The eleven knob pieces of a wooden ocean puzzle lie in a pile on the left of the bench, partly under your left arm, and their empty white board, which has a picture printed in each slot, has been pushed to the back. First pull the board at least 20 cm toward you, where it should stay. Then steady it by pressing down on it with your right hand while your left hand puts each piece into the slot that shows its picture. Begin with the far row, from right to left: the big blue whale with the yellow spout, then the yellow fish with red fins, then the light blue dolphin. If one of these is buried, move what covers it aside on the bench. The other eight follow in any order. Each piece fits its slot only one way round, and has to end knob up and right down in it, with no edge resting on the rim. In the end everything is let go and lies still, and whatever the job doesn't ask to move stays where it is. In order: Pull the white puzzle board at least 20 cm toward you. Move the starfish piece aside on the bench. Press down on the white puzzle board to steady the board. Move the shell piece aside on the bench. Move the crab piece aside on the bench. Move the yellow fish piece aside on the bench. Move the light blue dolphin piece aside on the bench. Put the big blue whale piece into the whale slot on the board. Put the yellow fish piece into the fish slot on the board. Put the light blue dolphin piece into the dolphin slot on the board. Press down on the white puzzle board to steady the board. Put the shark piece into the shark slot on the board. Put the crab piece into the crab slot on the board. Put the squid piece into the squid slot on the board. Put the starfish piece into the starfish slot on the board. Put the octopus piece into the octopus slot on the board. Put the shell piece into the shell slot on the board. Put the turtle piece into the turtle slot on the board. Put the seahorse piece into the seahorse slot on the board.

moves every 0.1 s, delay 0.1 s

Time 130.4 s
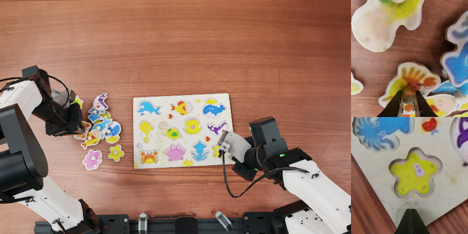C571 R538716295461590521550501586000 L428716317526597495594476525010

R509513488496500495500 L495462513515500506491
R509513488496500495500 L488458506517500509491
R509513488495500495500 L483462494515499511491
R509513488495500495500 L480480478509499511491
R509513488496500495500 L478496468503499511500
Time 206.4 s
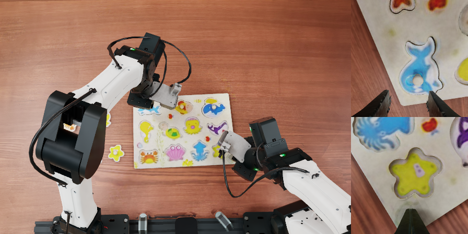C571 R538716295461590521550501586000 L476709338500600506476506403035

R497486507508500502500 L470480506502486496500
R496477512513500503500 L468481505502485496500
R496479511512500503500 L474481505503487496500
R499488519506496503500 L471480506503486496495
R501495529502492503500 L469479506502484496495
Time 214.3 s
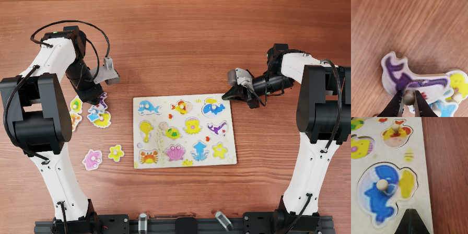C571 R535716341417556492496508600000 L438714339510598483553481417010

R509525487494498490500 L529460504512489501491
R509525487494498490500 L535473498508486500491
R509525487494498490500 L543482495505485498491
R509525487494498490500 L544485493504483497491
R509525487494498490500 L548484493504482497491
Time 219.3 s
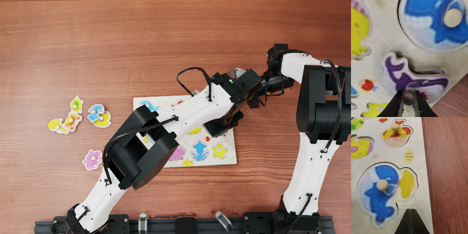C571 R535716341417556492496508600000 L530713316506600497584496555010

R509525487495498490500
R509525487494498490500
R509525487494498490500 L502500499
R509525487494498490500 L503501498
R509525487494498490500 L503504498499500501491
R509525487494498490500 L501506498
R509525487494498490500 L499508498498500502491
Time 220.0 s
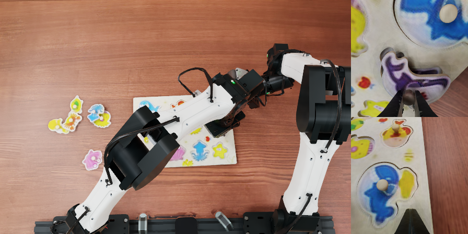C571 R535716341417556492496508600000 L531713316506600498584496555010

R509525487494498490500 L497509497498500502491
R509525487494498490500 L497509498
R509525487495498490500 L497509498498500502491
R509525487494498490500 L497508497
R509525487494498490500 L498507498
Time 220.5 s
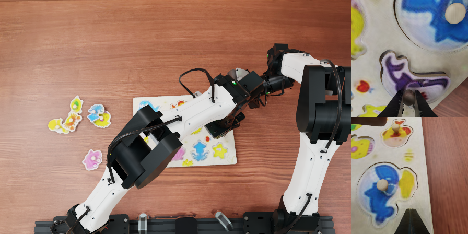C571 R535716341417556492496508600000 L531715316505600497584498555010

R509525487494498490500 L498506498
R509525487494498490500 L498506498
R509525487494498490500 L498506498
R509525487494498490500 L498506498
R509525487494498490500 L498506498
R509525487494498490500 L498506498
R509525487494498490500 L498505498
R509525487494498490500 L498505498
R509525487494498490500 L496505496498503502491
R509525487494498490500 L494506493498506503491
R509525487494498490500 L493506492497507504491
R509525487494498490500 L493506492497498504491
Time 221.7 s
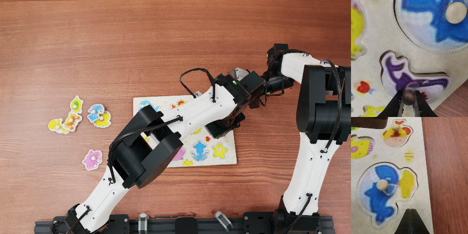C571 R535716341417556492496508600000 L531715316503600496585499553010

R509525487494498490500 L494505494497489503491
R509525487494498490500 L495504494498496502491
R509525487494498490500 L494504493497506502491
R509525487494498490500 L496505495498504501491
R509525487494498490500 L497505497498497500491
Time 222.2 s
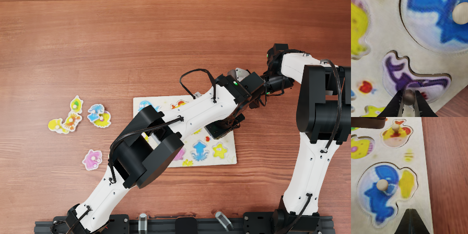C571 R535716341417556492496508600000 L531716315502600496584500555010

R509525487494498490500 L497505497498496501491
R509525487494498490500 L496505497498496501491
R509525487494498490500 L497505497498498501491
R509525487494498490500 L497505497
R509525487494498490500 L497505497
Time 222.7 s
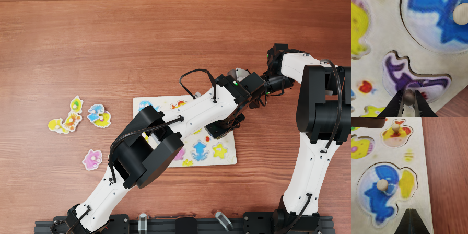C571 R535716341417556492496508600000 L531716315502600496583500556010

R509525487494498490500 L497502497
R509525487494498490500 L497502497
R509525487494498490500 L497502497
R509525487495498490500 L497502497
R509525487494498490500 L497502497
R509525487494498490500 L497502497
R509525487494498490500 L497502497
R509525487494498490500 L500496499500500499527
R509525487494498490500 L502490502502500497527
R509525487494498490500 L507467506506500493518
R509525487494498490500 L514446510510501487500
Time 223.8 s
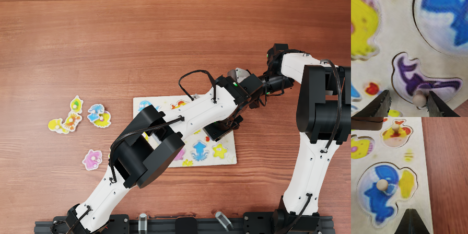C571 R535716341417556492496508600000 L529717314500600494582503557035

R509525487494498490500 L499444513512508487500
R509525487494498490500 L485445515513515488500
R509525487494498490500 L484458513510514492500
R509525487494498490500 L477471514509514495500
R509525487494498490500 L472479513509516496500
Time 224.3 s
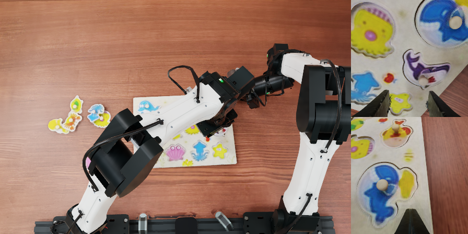C571 R535716341417556492496508600000 L524707316507600501586493550035

R509525487494498490500 L464478513509518497500
R509525487494498490500 L477473514509514496500
R509525487494498490500 L477473515510515496500
R509525487494498490500 L473476514511517496500
R509525487494498490500 L463477515511518498500
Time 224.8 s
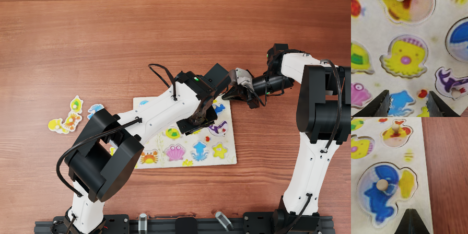C571 R535716341417556492496508600000 L511707316507600501593493537035

R509525487494498490500 L474476516510514498500
R509525487494498490500 L475477516511515498500
R509525487494498490500 L470479515511517499500
R509525487494498490500 L460480516511518500500
R509525487494498490500 L473478517511515499500
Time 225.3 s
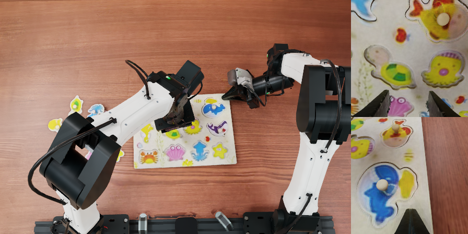C571 R535716341417556492496508600000 L497707318507600502597493523035

R509525487494498490500 L473479516511516500500
R509525487494498490500 L469480516511517501500
R509525487494498490500 L459481517512518502500
R509525487494498490500 L471480517512515501500
R509525487494498490500 L471481515511516502500
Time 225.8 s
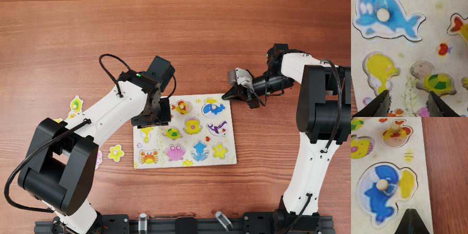C571 R535716341417556492496508600000 L483706320506600504599493508035

R509525487494498490500 L467482516511517503500
R509525487494498490500 L458482516511518504500
R509525487494498490500 L469481516511515503500
R509525487494498490500 L470481516511517503500
R509525487494498490500 L466483516510519504500
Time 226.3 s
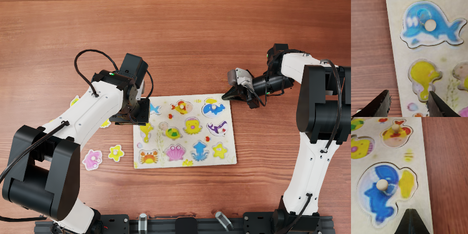C571 R535716341417556492496508600000 L469706321505600506600496493035

R509525487494498490500 L464483515510519504500
R509525487495498490500 L461483515510521505500
R509525487495498490500 L459483515510523506500
R509525487494498490500 L465483515510521506500
R509525487494498490500 L464483514509523506500
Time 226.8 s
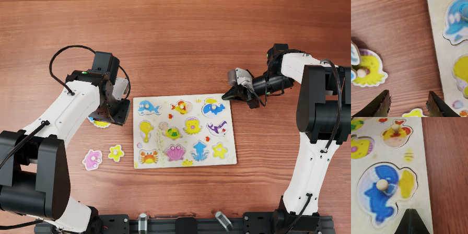C571 R535716341417556492496508600000 L455706323503600507597499475035

R509525487494498490500 L461483514509525507500
R509525487494498490500 L468482513509520506500
R509525487494498490500 L468483513508522506500
R509525487494498490500 L465483513508524507500
R509525487494498490500 L459483514508526507500
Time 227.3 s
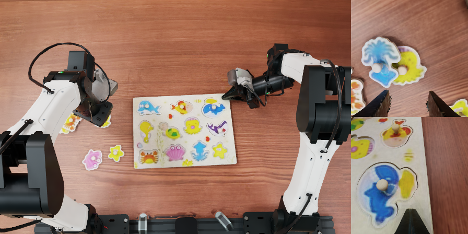C571 R535716341417556492496508600000 L442706324501600507589502455035

R509525487494498490500 L459483515508528508500
R509525487494498490500 L462484517507529508500
R509525487494498490500 L464484518507530509500
R509525487494498490500 L466486519506530508500
R509525487494498490500 L467487519506529508500
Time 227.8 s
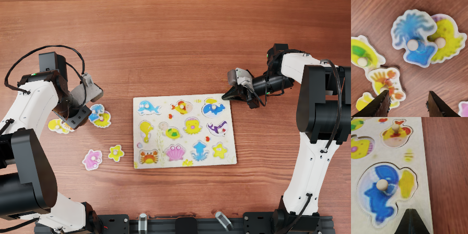C571 R535716341417556492496508600000 L428707323500600507573505432035

R509525487494498490500 L476486519507523507500
R509525487494498490500 L480489518506520506500
R509525487494498490500 L482490517505517505500
R509525487494498490500 L482491517504513504500
R509525487495498490500 L485491517504509503500
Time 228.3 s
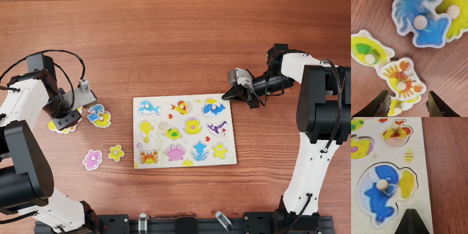C571 R535716341417556492496508600000 L422709323499600505555505417035

R509525487494498490500 L488491516505506503500
R509525487494498490500 L490492515504504503500
R509525487494498490500 L491490514505503503500
R509525487495498490500 L491491514504503503500
R509525487494498490500 L491491514504502502500
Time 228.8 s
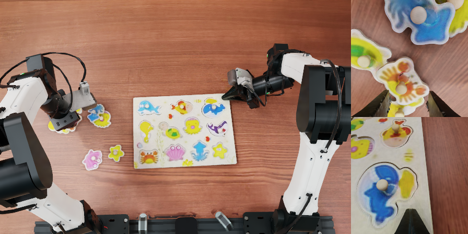C571 R535716341417556492496508600000 L421712323500600502551501414035

R509525487494498490500 L491492514504502502500
R509525487494498490500 L491489516506502503500
R509525487494498490500 L491486517507502503500
R509525487494498490500 L491485517507502503500
R509525487494498489500 L491485517507502503500
R509525487494498490500 L491485517507502503500
R509525487494498490500 L491485517507502503500
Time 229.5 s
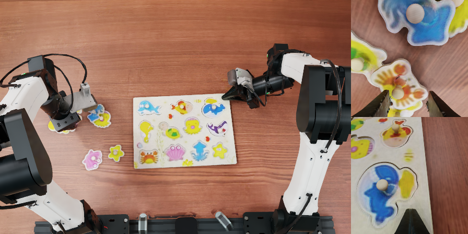C571 R535716341417556492496508600000 L421714322501600500551500414035

R509525487494498490500 L492487514506502503500
R509525487494498490500 L494490509504501502500
R509525487494498490500 L496493505503501502500
R509525487494498490500 L498494503
R509525487494498490500 L499495502
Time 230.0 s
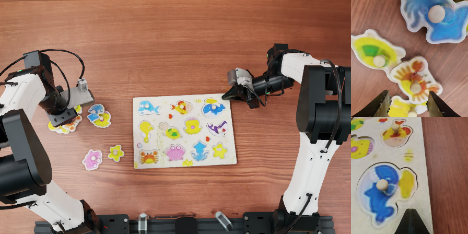C571 R535716341417556492496508600000 L419711326499600504549504413035

R509525487494498490500 L500496501
R509525487494498490500 L500497501
R509525487494498490500
R509525487494498490500
R509525487494498490500
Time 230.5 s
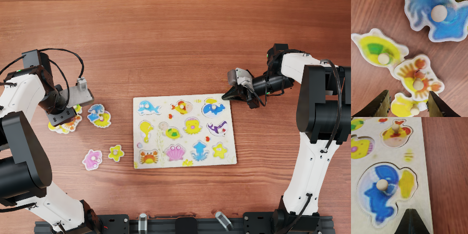C571 R535716341417556492496508600000 L419710326498600505549506413035

R509525487494498490500 L501505498498500499500
R509525487494498490500 L501509497497500499500
R509525487494498490500 L501511496496500498500
R509525487494498490500 L502514495495500498500
R509525487494498490500 L502517494494500498500
R509525487494498490500 L502519493493500498500
R509525487494498490500 L502519493493500497500
R509525487494498490500 L502517494494500498500
R509525487494498490500 L502514495495500498500
R509525487494498490500 L502512496496500498500
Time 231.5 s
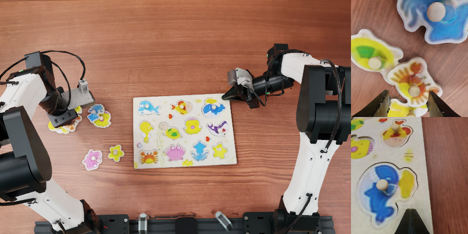C571 R535716341417556492496508600000 L419713325499600502549502413035

R509525487494498489500 L502511496496500498500
R509525487494498490500 L502511496496500498500
R509525487494498490500 L502511496496500498500
R509525487494498490500 L501511496496500498500
R509525487494498490500 L502509496497500499500
R509525487494498489500 L501504498
R509525487494498489500 L501502499
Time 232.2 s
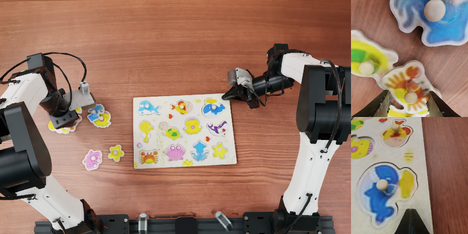C571 R535716341417556492496508600000 L419716324500600499549499413035

R509525487494498490500 L501502499
R509525487495498490500 L501501499
R509525487494498490500
R509525487494498490500
R509525487495498490500 L501501499500500499464
R509525487494498490500 L501501499500500499464
R509525487494498490500 L501501499500500500489
R509525487494498490500 L501501499500500500491
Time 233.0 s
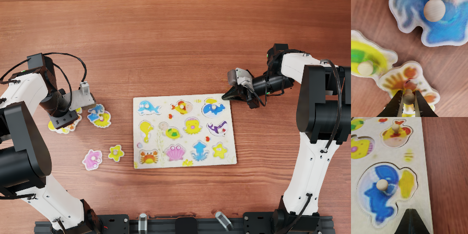C571 R535716341417556492496508600000 L419716324500600499549499413010

R509525487494498490500 L501501499500500500491
R509525487494498489500 L501501499499500499491
R509525487495498490500 L500493502502500500491
R509525487494498490500 L499485505505500501491
R509525487494498490500 L498472508509500503491
R509525487494498489500 L497459512514500504491
R509525487494498490500 L497463510512500503491
R509525487494498490500 L499477506508500502491
R509525487494498490500 L500490502503500501491
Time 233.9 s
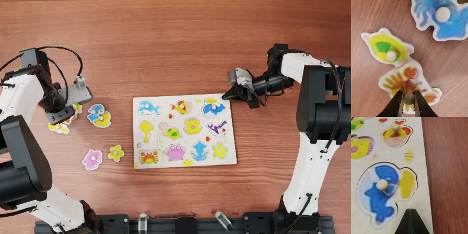C571 R535716341417556492496508600000 L418708327497600509549509413010

R509525487495498490500 L500493501
R509525487495498490500 L500493501
R509525487494498490500 L500493501
R509525487494498490500 L500493501
R509525487494498490500 L500494501
R509525487494498490500 L500496500
R509525487495498490500
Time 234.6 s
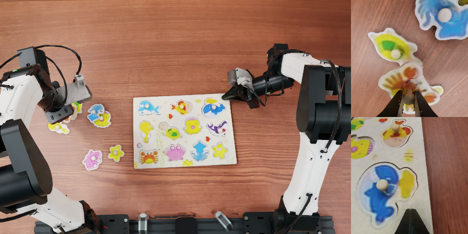C571 R535716341417556492496508600000 L418706328496599511549511413010

R509525487494498490500
R509525487494498490500 L513494495503492498491
R509525487494498490500 L525488492506484497491
R509525487494498490500 L537490486506478494491
R509525487494498490500 L542496486506474492491
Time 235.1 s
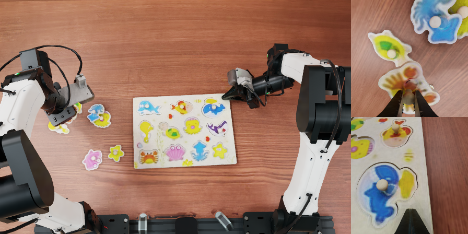C571 R535716341417556492496508600000 L422703326496599515555515418010

R509525487495498490500 L531504488502478492491
R509525487494498489500 L524506490500480493491
R509525487494498490500 L520507491500482494491
R509525487494498490500 L523506490500483494491
R509525487494498490500 L523505490501483494491
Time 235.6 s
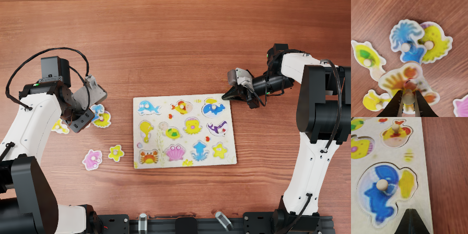C571 R535716341417556492496508600000 L434702322498598518573514433010

R509525487494498489500 L523505491501483493491
R509525487494498490500 L522506490500483493491
R509525487494498490500 L522506490499483493491
R509525487494498489500 L522506490499483494491
R509525487494498489500 L521505490499483494491
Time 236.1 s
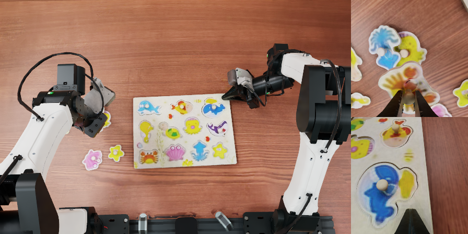C571 R535716341417556492496508600000 L442702318501598519584510447010

R509525487494498490500 L520505490499483494491
R509525487495498490500 L520505491499483494491
R509525487494498489500 L520506491499483494491
R509525487494498490500 L519506491499483494491
R509525487494498490500 L518506490498483494491
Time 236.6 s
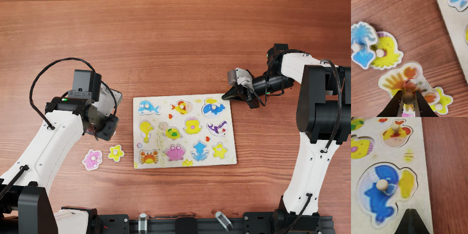C571 R535716341417556492496508600000 L450702315503598520592505462010

R509525487494498489500 L518506490498483494491
R509525487494498489500 L518506490498483494491
R509525487494498490500 L517506490498483494491
R509525487495498490500 L517506491498483494491
R509525487494498489500 L516506491498483494491
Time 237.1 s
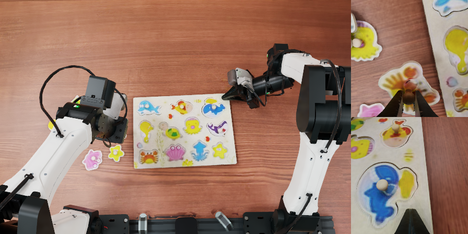C571 R535716341417556492496508600000 L457703312506598520598498479010

R509525487494498490500 L516506491497483494491
R509525487494498490500 L515506491497483495491
R509525487494498489500 L515506491497483495491
R509525487494498490500 L514506491497483495491
R509525487494498490500 L514506491497483495491
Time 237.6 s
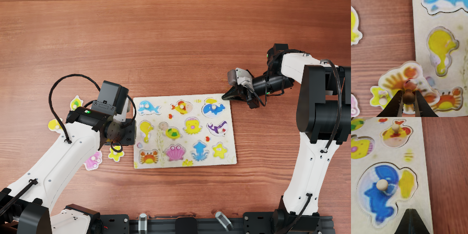C571 R535716341417556492496508600000 L464703309509598520600492497010

R509525487494498489500 L513506491497483495491
R509525487494498489500 L513506491497483496491
R509525487494498490500 L512506491497483496491
R509525487495498490500 L512506492497483496491
R509525487494498489500 L510506492496483496491
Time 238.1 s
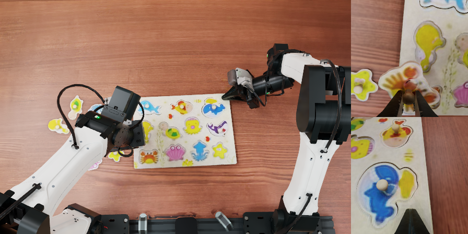C571 R535716341417556492496508600000 L469703306511597519598486515010

R509525487494498490500 L510506493496483497491
R509525487494498490500 L510506492496483497491
R509525487494498490500 L510507492496484497491
R509525487494498489500 L511509491495479496491
R509525487494498489500 L513511489494475496491
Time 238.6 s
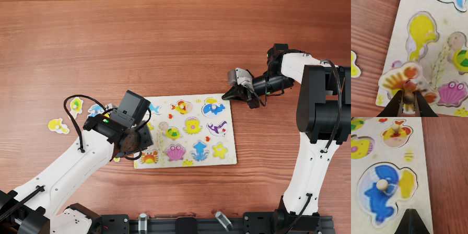C571 R535716341417556492496508600000 L474704304512597519593482533010

R509525487494498490500 L511515487492472497491
R509525487495498490500 L508518488490470498491
R509525487494498490500 L503522489489469499491
R509525487494498489500 L501522490490471500491
R509525487494498490500 L499518491492477501491
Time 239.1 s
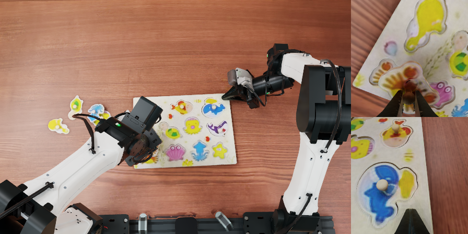C571 R535716341417556492496508600000 L479706301512598515577481561010

R509525487494498490500 L497517492492479502491
R509525487494498490500 L496517493493479502491
R509525487495498490500 L496517493493480502491
R509525487495498489500 L495517493493484503491
R509525487494498490500 L494518493493487504491
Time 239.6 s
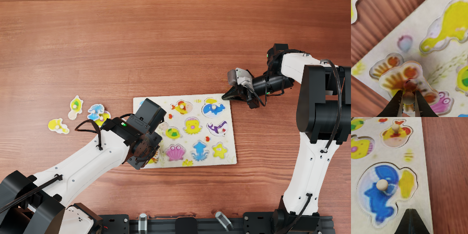C571 R535716341417556492496508600000 L479709299510599511559485579010

R509525487494498490500 L495515493495492504491
R509525487494498490500 L496512495496495503491
R509525487494498489500 L496510495497497503491
R509525487494498489500 L496510495497498503491
R509525487494498490500 L496510496497498503491
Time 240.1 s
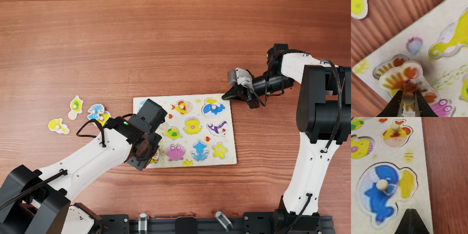C571 R535716341417556492496508600000 L479711298508599509553488584010

R509525487495498490500 L496510496497499503491
R509525487494498490500 L497508496498499503491
R509525487494498489500 L498505498
R509525487494498489500 L499502500
R509525487494498490500 L498501501
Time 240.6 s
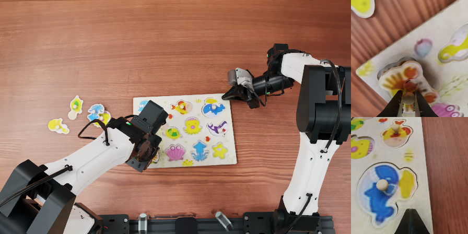C571 R535716341417556492496508600000 L478713297507600506552492585010

R509525487495498490500 L498500501
R509525487494498489500
R509525487494498490500
R509525487494498490500
R509525487494498489500
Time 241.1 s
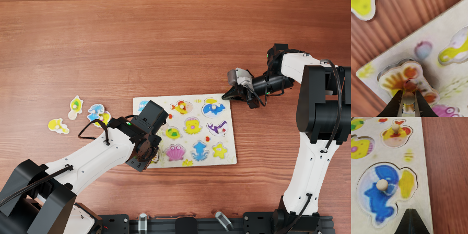C571 R535716341417556492496508600000 L478713297506600506552492585010

R509525487494498489500
R509525487494498490500 L501501499
R509525487494498490500 L502502499
R509525487494498489500 L501504499498500501491
R509525487495498489500 L500506498
R509525487494498490500 L499506498498499501491
R509525487494498490500 L499504499498499501491
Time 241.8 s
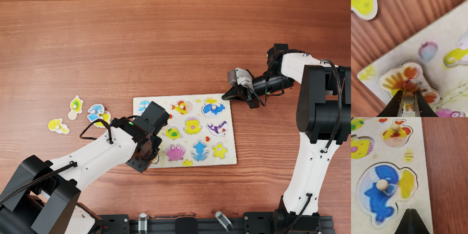C571 R535716341417556492496508600000 L478715297504600505552494585010

R509525487494498489500 L499504498
R509525487494498489500 L499504498498500501491
R509525487494498490500 L499504498
R509525487495498490500 L499504498
R509525487494498489500 L499504498
R509525487494498489500 L499504498
R509525487494498490500 L499504499
R509525487494498490500 L499504498
R509525487494498489500 L499504499
R509525487494498489500 L499504498
R509525487494498490500 L503503498499502501491
R509525487494498490500 L506502498499504500491
R509525487494498489500 L508501497500506500491
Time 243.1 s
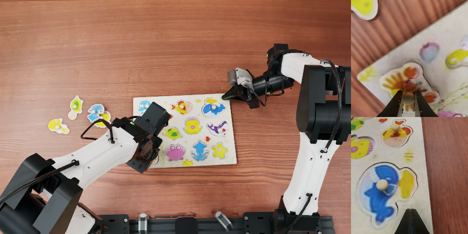C571 R535716341417556492496508600000 L478716296503600504553495585010

R509525487494498489500 L509501497499497498491
R509525487494498489500 L508501498498489497491
R509525487494498489500 L507499499498496496491
R509525487495498489500 L507498500498507495491
R509525487495498489500 L504499500498505496491
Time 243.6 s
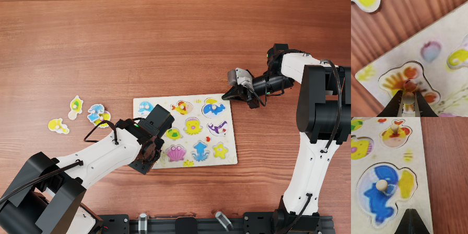C571 R535716341417556492496508600000 L478716296502600505550495586010

R509525487494498490500 L501500501497500497491
R509525487494498489500 L499500501497495497491
R509525487495498489500 L499500501497496497491
R509525487494498490500 L500500500498497498491
R509525487494498490500 L501500500498498498491
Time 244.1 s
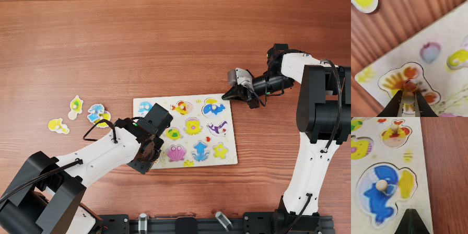C571 R535716341417556492496508600000 L478717296503600503551496586010

R509525487495498489500 L501500500498498498491
R509525487494498489500 L501500500498498498491
R509525487494498489500 L501500500498498498491
R509525487494498489500
R509525487495498489500
R509525487495498489500
R509525487494498490500 L502495503502500498527
